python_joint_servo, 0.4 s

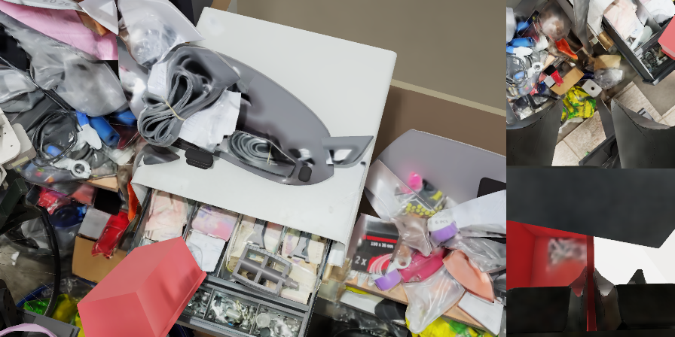R joints 101 134 91 -66 81 -94, 97 119 1274, 98 13 -15, -18 90 -40, 4. L joints 24 47 58 -76 42 54, 168 284 1362, 57 -48 -67, -65 -76 0, 55. Camera -65 -126 2197, 40 13 -91, 30 -95 0
right.servo_j([1.756, 2.338, 1.585, -1.151, 1.411, -1.646])
right.gripper.move(0.004)
left.servo_j([0.416, 0.813, 1.009, -1.321, 0.733, 0.945])
left.gripper.move(0.055)

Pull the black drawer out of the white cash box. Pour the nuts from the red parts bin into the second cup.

right.servo_j([1.756, 2.319, 1.580, -1.138, 1.410, -1.651])
right.gripper.move(0.000)
